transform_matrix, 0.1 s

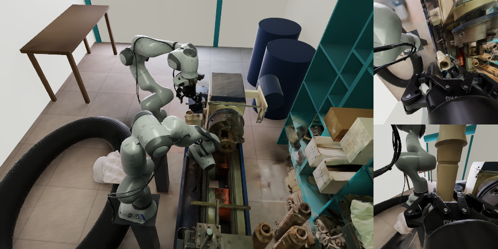R 224 146 595, -42 91 -5, 91 42 -1, 50. L 226 151 787, -1 0 -100, 96 -29 -1, 88. Camera 303 -902 1706, -6 69 -72, 100 9 0
right matrix: -0.010 0.907 -0.421 0.224 0.047 0.421 0.906 0.146 0.999 -0.010 -0.047 0.595; gripper: 0.050
left matrix: 0.291 0.957 -0.007 0.226 0.957 -0.291 0.000 0.151 -0.002 -0.006 -1.000 0.787; gripper: 0.088

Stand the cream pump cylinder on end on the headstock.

right matrix: -0.001 0.904 -0.427 0.220 0.006 0.427 0.904 0.155 1.000 -0.002 -0.006 0.602; gripper: 0.010
left matrix: 0.291 0.957 -0.004 0.226 0.957 -0.291 0.000 0.151 -0.001 -0.004 -1.000 0.784
